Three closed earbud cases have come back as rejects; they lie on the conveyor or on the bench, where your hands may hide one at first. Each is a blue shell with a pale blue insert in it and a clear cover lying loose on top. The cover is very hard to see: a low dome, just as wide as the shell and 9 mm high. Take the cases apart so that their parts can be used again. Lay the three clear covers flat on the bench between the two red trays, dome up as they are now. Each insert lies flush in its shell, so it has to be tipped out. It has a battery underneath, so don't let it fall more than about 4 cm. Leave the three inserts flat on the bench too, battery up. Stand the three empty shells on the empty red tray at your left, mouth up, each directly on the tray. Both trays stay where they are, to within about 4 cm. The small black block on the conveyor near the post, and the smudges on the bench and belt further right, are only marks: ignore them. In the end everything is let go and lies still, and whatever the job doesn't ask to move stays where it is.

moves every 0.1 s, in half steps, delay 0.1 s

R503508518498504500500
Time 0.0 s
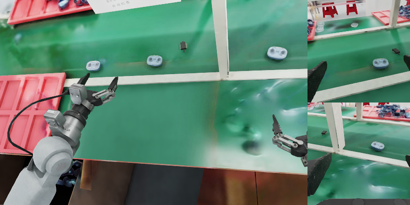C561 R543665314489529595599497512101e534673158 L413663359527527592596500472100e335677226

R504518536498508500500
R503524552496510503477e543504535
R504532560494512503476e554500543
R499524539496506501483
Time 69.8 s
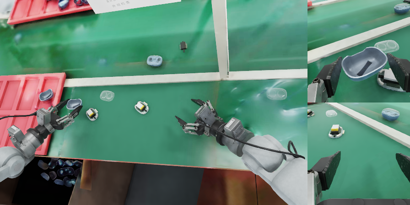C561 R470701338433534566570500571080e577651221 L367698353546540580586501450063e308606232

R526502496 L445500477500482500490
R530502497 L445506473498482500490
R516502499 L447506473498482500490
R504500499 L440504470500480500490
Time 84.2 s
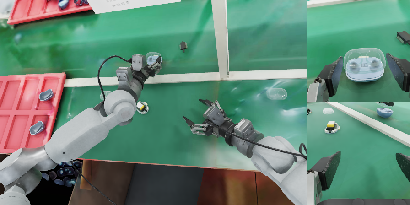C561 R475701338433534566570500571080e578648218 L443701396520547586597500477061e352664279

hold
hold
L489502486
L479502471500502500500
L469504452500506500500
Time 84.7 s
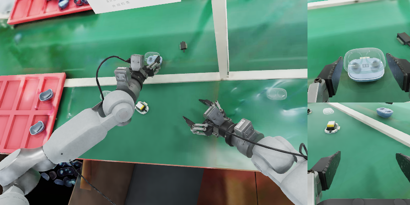C561 R475701338433534566570500571080e578648218 L441700394520547586597501477061e349664278

L463504441500508500500
L474502454
L476502453500506498500
L470500444500508498500
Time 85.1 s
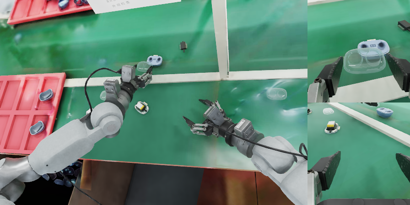C561 R475701338433534566570500571080e578648218 L435700385523547585596501473061e339661271

L462504442500506500500
L467502439500508500500
L465502437500508500500
L463502439500506500500e452472445
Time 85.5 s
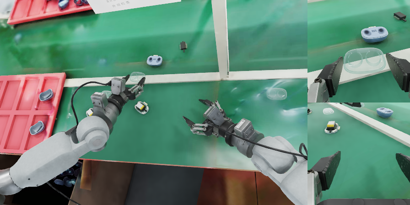C561 R475701338433534566570500571080e578648218 L427700374527547584595500469060e329655262

L467504439498508500500e456468445
L465502437500508500500
L462500442500506500500
L465506439498508500500
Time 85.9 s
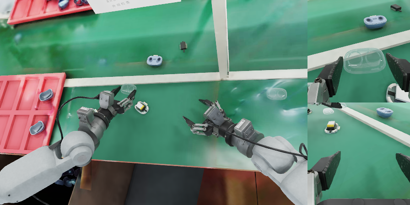C561 R475701338433534566570500571080e578648218 L419700362531547583593500464060e319647251

L463506437500508500500
L463508439500508500500
L481510461
L488520476498504500500
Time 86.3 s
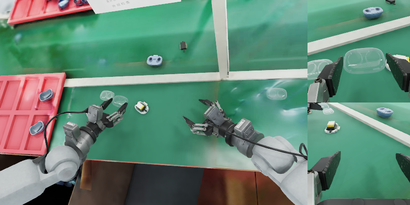C561 R475701338433534566570500571080e578648218 L411701351535547581592500460060e312636243

L490526477500506500500
L484534478
L487530482498504502500
L492522487
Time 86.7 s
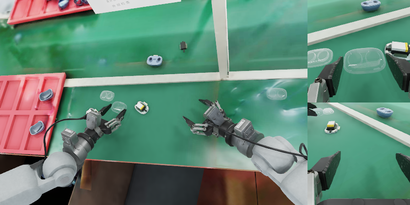C561 R475701338433534566570500571080e578648218 L409705347538547580590500457060e311633241

L493518495
L497518496
L500518498
L502518498500502498500
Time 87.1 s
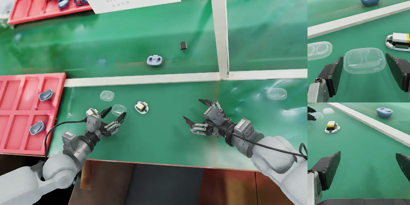C561 R475701338433534566570500571080e578648218 L408708346538547580590501456060e311633240

L502518498
L500518498500502500500
L502510498500502500518
L500506498500502500518
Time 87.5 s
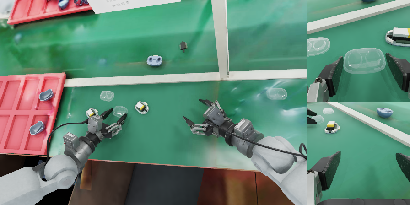C561 R475701338433534566570500571080e578648218 L408711346539547579589500455062e311634240

L502502498500502500513
hold
hold
hold
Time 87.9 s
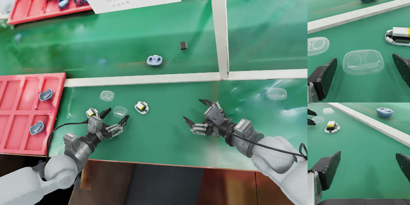C561 R475701338433534566570500571080e578648218 L408711346540547579589500455077e311634240

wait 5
L500486502
L503470504500502500500
L519456525504506497500
L532452545506510497500
L539464560506508497500
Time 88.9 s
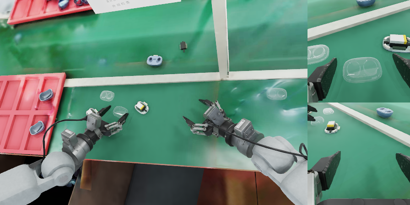C561 R475701338433534566570500571080e578648218 L410707348543547577587500451077e311633241

L540476566506506497500
L537484559503506495500
L535486561504506497500
L538490565504506497500
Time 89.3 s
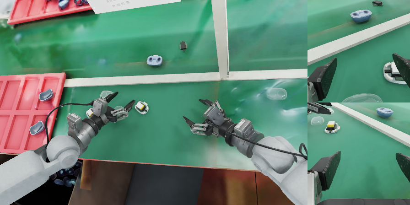C561 R475701338433534566570500571080e578648218 L418703359548544576584500446077e315640247

L537490561504506497500
L533492563504506497500
L538490567506506497500
L533490561504504499500
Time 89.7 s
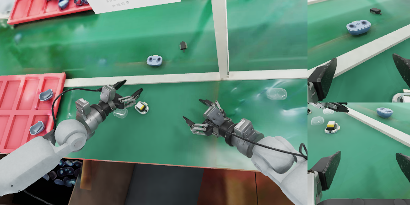C561 R475701338433534566570500571080e578648218 L426702370553542574581499442077e321648255

L535492559504504499500
L539492562504506497500e541536540
L537494559502506498500e541534538
L526492554504504497500
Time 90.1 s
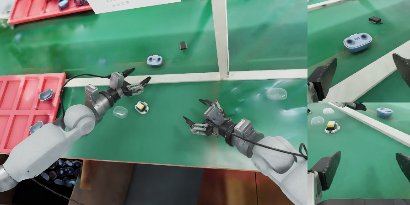C561 R475701338433534566570500571080e578648218 L434702381557540572579500438077e328654262

L520490545
L518494535502502498500
L519494525
L512496520
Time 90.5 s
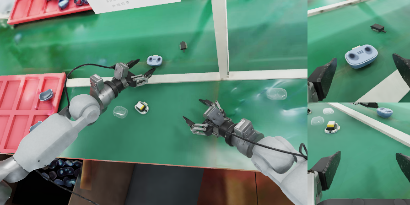C561 R475701338433534566570500571080e578648218 L438701389559539571577500436077e334657268

L511496516502502500500
L511496514
L511496514
L513494514502502500500
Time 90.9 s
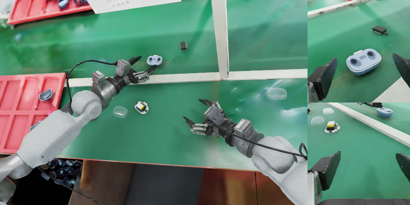C561 R475701338433534566570500571080e578648218 L440701392559538571577500436077e336658270

L513494514
L508494513
L507494507
L504498501
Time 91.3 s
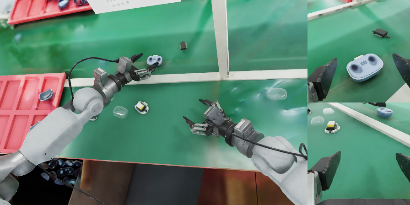C561 R475701338433534566570500571080e578648218 L442701394560538571576500435077e338658272

L504498501
L504496501
L502496502
hold
hold
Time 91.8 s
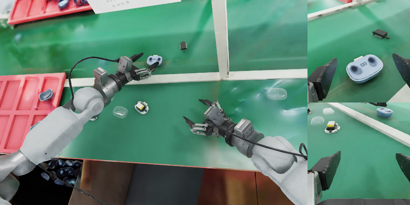C561 R475701338433534566570500571080e578648218 L442701394560538571576501435077e338658272

hold
L505512503
L507522507
L507526507
L501518504
L501516504
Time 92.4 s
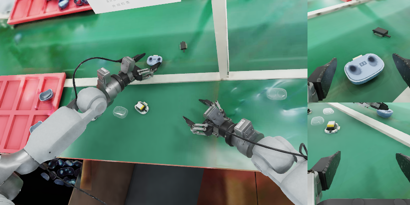C561 R475701338433534566570500571080e578648218 L443704396560537571576501435077e340660273

L503516504
L505518503
L503518504
L503518504
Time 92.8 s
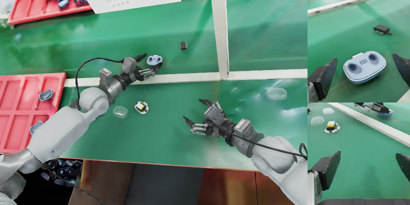C561 R475701338433534566570500571080e578648218 L444706397560537571576501435077e342661274

L502516502
L500510500500500500467
L500506498500500500467
L500504498498500500476
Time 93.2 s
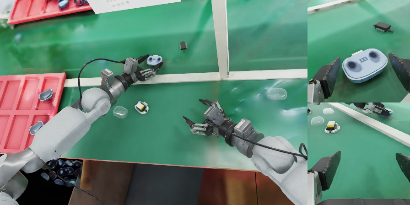C561 R475701338433534566570500571080e578648218 L444708397560537571576501435065e343661274

L500504498498500500482
L500504498500500500482
L500504498500500500482
hold
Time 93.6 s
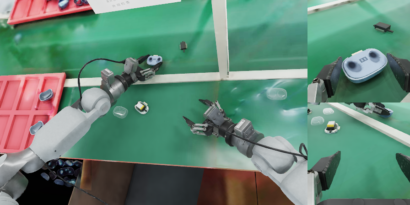C561 R475701338433534566570500571080e578648218 L444708397560537571576501435063e343661274

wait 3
L499486496503502506490
L499468494506504511490
L507458470513508518490
L516450451520510521490
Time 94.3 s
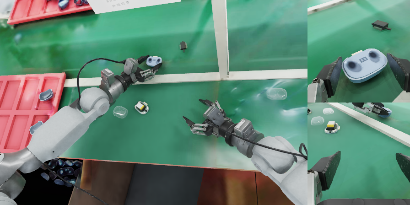C561 R475701338433534566570500571080e578648218 L444706395559540571575507434063e341660274

L519466458515508514490
L520478452512508512490
L514488441515508518490
L520490430515510518490
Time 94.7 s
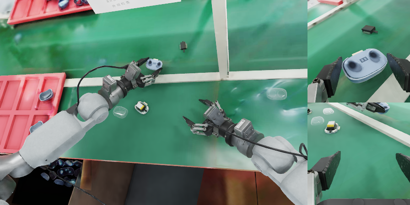C561 R475701338433534566570500571080e578648218 L446701386557539572569524432063e336656271

L524494425513510516490
L524494425513510516490
L524496427513510516490
L522496427513510518490
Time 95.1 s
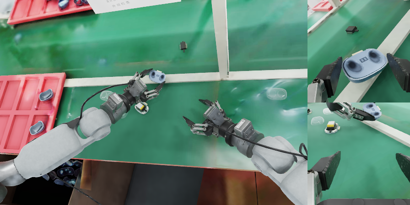C561 R475701338433534566570500571080e578648218 L450701372556540572560540431063e332654268

L522496425513510518490
L524494425515510516490e491504481
R492506510 L522498425515510516490e493506483
R483512519 L520504430513508516490
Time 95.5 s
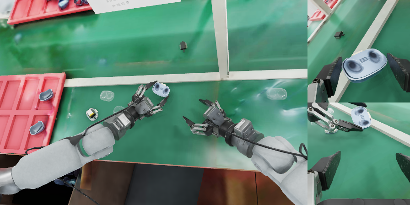C561 R475701338433534566570500571080e578649219 L453702358555540573549555432063e330654265

R481510518 L517500446510506512490
R481512521 L514502465505506507490
R478514524 L509504480505504505490
R477514522 L504506485505504505490
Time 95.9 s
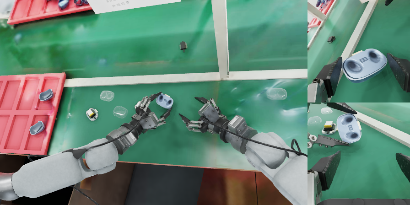C561 R471704342433534566570500571080e575653222 L456704348554541573541563434063e329654264

R483512519 L506504487505504505490
R490508514 L505500493
R492506512 L504496497513508514490
R492506510 L504492499521514525490
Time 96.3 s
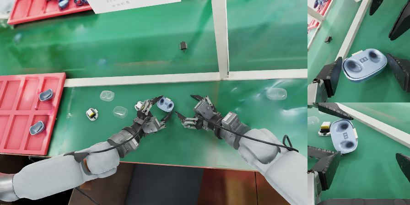C561 R468706345433534566570501571080e573657226 L456706346554541573536568436063e329654264

R490506510 L504492499521518527490e499468527
R490506510 L502490502523518527490e499466527
R490506510 L501492504523516528490
R492506510 L502496502518514523490
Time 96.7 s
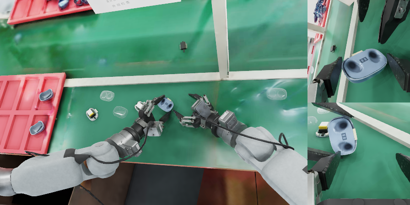C561 R466707347433534566570501571080e571659227 L456705346554541574513582445063e329649268

R497504505 L502494502508508511490
L500494502
L500492502
L500494502
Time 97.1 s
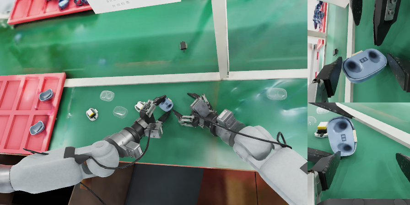C561 R465707348433534566570501571080e570659228 L456705346554541573504586449063e329647270

L502494502
L502496500
L500496500
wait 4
R488502514
R476502528
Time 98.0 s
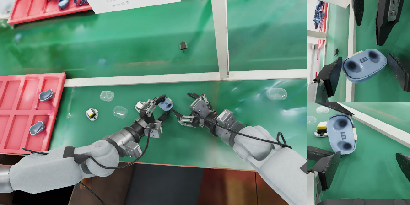C561 R465707348433534566570500571080e570660229 L456705346555541573504586449063e329647270

R478500524
R489502516
R492504512 L502500500526518534490
R492502514 L504500497552540568490
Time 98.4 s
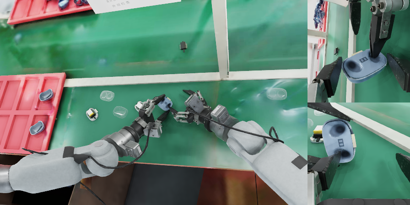C561 R461708352433534566570500571080e567662232 L455705347554541574498588453063e329645272

R496500515 L505500495558546579490
R498496514 L505500495559546581490
R520496488 L505502495553542572490e519456537
R539496467 L503502495542534558490e511480518
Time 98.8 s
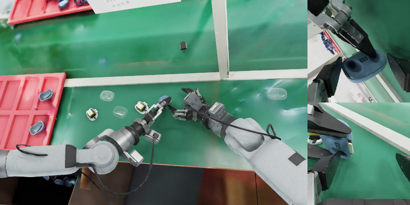C561 R461708354433534566570500571080e567663233 L456704347555540574440580501063e333633282

R538502463 L498506498527520538490
R525500467 L502500500511508516490
R521496470
R522498476e511490470 Le488528480
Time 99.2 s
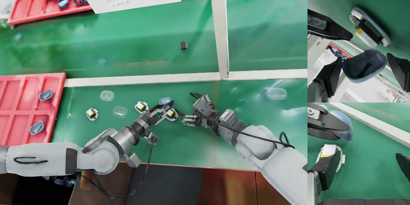C561 R468708347433534566570500571080e571658227 L456705346555541573425562521063e334630284

R515498481e508494474 Le485536474
R510498486 L496504499
R508494488
R508492488
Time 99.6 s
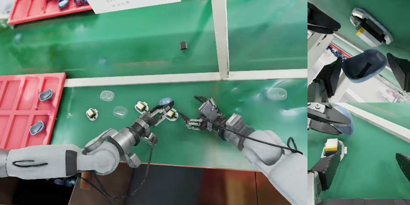C561 R471708344433535566570500571080e573656223 L456705346555541573425562521063e333633282

R508490488 Le490530475
R506490489 Le487532474
R507490491 L496502501
R503492493
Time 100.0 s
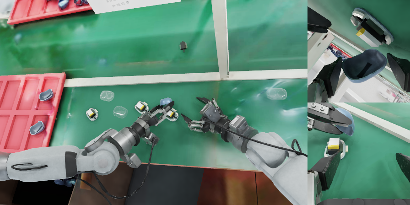C561 R473706342433535566570500571080e575654222 L456705346555541573425563521063e332636280

R501496496
Le494516487
Le494514487
hold
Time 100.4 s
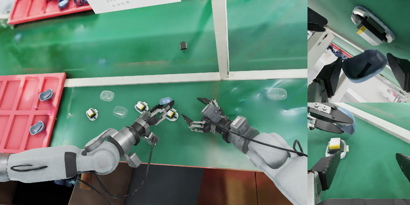C561 R473706341433535566570500571080e575654221 L456705346555540573425562522063e332637279

hold
hold
hold
hold
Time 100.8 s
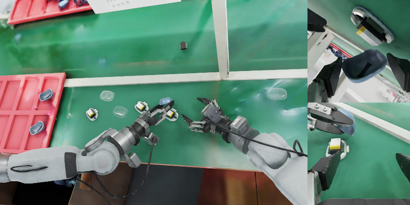C561 R473706341433534566570500571080e575654221 L456705346555540573425562522063e331638278

hold
hold
R502486500 L500478500
R502472498 L500456500
R510454490 L502462502478482465490
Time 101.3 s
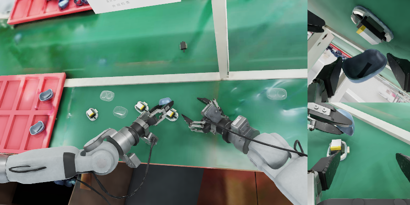C561 R473704341433534566570501571080e576652220 L456703346554541573424562521063e331639277

R517442483 L502484502452464431490e486554452
R525442477 L498502500444458422490e487574439
R524446474 L495500505444454422490
R518458477 L495500505442454425490
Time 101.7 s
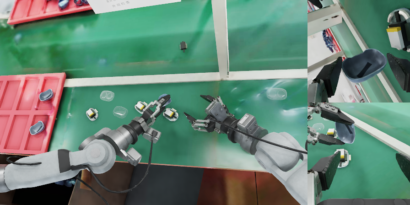C561 R478693337433534566571501571080e580644216 L457699345555540573461590479063e328646269

R513466482 L499498504442456423490
R506484489 L493482505469470451490e504550451
R502496498 L485472507493486483490e498524468
L465468508498488486490
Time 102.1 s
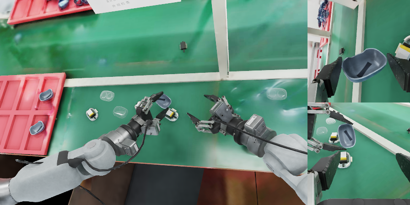C561 R481688335433534566570500571080e582638213 L455698346554540574509585448063e328656259

L439474513495484485490
L449490511496488490490
L453492510498490490490
L441496510498488486490
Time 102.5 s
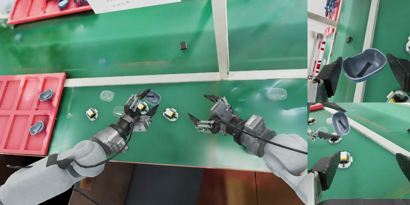C561 R480688335433534566570500571080e582638213 L446693348551537578521582447063e324654252

L427500515496486489490
L427502515496488489490
L428500517498488488490
L426506517496486490490
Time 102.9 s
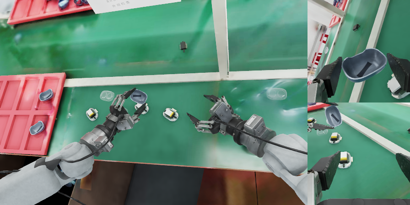C561 R480688334433534566570500571080e582638213 L433692351548534581533578448063e318648245

L425506515496486489490
L425502515496486489490
L425506515496486490490
L428502517498486488490
